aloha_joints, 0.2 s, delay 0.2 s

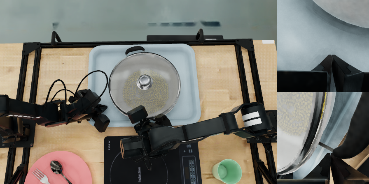R joints 10 124 96 -53 28 160, 7 -4 71, 45 21 -87, -77 -40 -50, 0. L joints 12 90 22 23 -11 -30, 95 139 17, 32 -63 -70, -74 -63 23, 0. Camera -151 7 972, 31 0 -95, -2 -100 0
[0.209, 1.576, 0.378, 0.406, -0.198, -0.531, 0.00, 0.172, 2.156, 1.670, -0.926, 0.491, 2.792, 0.00]

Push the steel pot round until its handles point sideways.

[0.211, 1.579, 0.385, 0.370, -0.194, -0.528, 0.00, 0.167, 1.905, 1.290, -0.689, 0.442, 2.545, 0.00]
